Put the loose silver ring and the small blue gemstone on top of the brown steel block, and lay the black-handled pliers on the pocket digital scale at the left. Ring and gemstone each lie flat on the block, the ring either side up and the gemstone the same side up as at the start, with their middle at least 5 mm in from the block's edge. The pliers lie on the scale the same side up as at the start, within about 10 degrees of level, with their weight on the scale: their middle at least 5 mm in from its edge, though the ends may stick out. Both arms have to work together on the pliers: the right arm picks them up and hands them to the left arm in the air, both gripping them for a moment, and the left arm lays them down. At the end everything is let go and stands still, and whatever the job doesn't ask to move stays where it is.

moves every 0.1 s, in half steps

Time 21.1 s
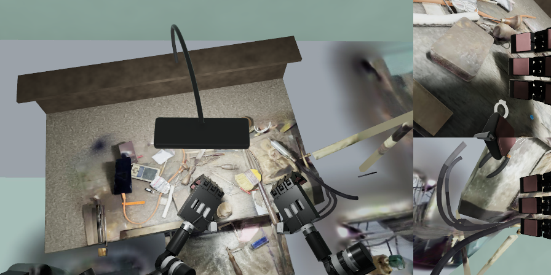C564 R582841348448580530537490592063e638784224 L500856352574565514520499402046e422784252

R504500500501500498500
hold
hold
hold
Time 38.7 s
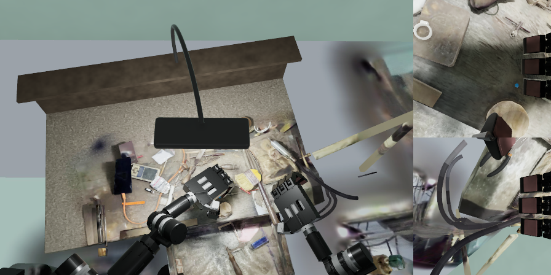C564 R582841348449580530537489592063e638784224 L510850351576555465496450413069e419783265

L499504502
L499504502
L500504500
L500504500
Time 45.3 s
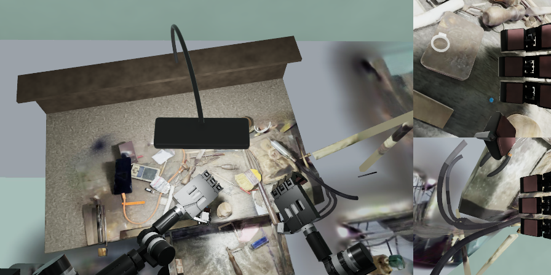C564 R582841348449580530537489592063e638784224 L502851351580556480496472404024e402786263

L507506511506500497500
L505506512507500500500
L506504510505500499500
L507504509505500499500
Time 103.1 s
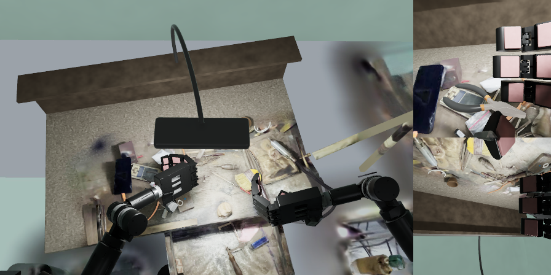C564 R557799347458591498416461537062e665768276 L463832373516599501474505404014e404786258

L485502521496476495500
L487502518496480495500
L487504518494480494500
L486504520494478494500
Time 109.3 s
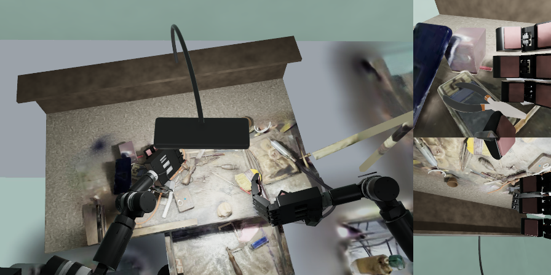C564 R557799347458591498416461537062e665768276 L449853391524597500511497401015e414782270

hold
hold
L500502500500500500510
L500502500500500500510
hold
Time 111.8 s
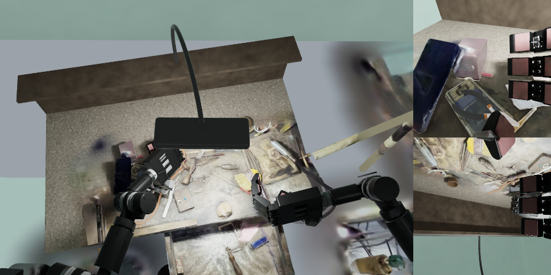C564 R557799347458591498416461537062e665768276 L449845389524597500511497401043e417782267

L502480501
L504480498500500500511
L506476494500500500511
L509474493
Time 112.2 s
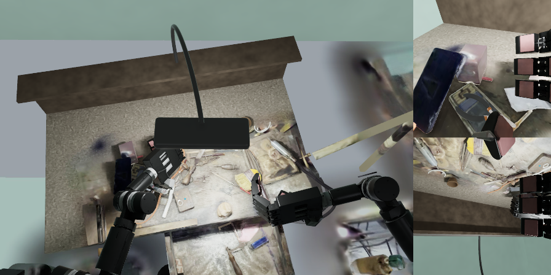C564 R557799347458591498416461537062e665768276 L450841388524597500511497401054e419782265

L509474493
L506482497
L507482495
L511478490
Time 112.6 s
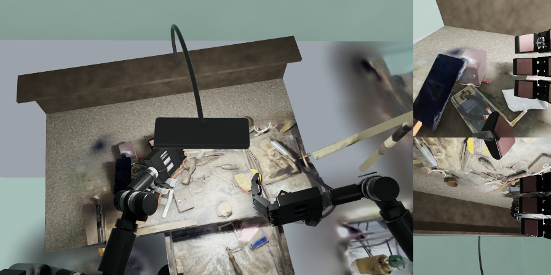C564 R557799347458591498416461537062e665768276 L452836387524597500511497401053e422781263

L512478491
L512478491
L510482492
L505494496
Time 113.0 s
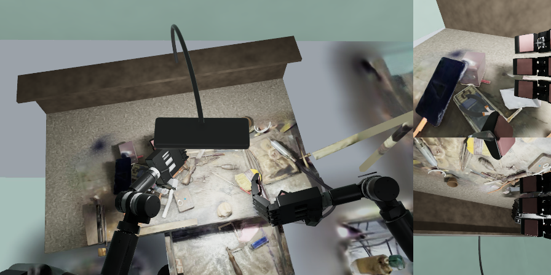C564 R557799347458591498416461537062e665768276 L454832385524597500511497401053e424781261

hold
hold
hold
hold
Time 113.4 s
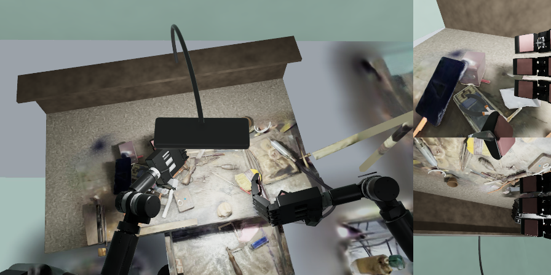C564 R557799347458591498416461537062e665768276 L454832385524597500511497401053e424781261

hold
hold
hold
hold
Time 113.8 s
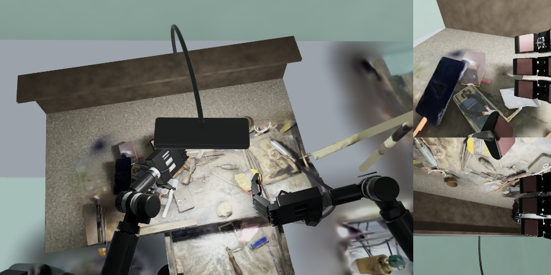C564 R557799347458591498416461537062e665768276 L454832385524597500511497401053e424781261

hold
hold
hold
hold
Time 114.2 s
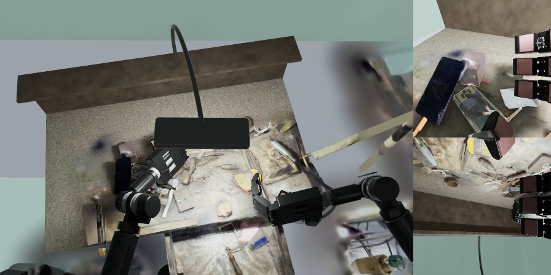C564 R557799347458591498416461537062e665768276 L454832385524597500511497401053e424781261

done
